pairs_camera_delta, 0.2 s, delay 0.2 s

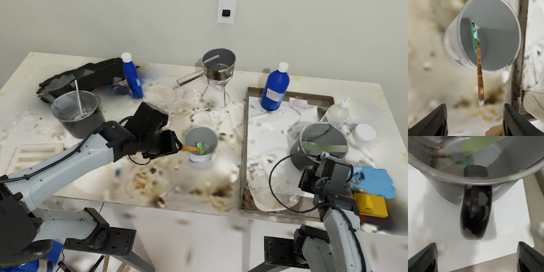R 376 141 832, 27 -10 96, 94 27 -23, 64. L -99 36 783, 43 14 89, 89 -23 -39, 47. Camera 888, 2 -56 -83

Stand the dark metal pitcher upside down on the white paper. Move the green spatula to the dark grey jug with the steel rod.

R: position x=+9 y=-18 z=+17 rotation rx=+3.3 ry=+1.0 rz=+0.1 grip=-15 | L: position x=+13 y=-6 z=+14 rotation rx=+2.2 ry=+0.7 rz=+0.2 grip=-1
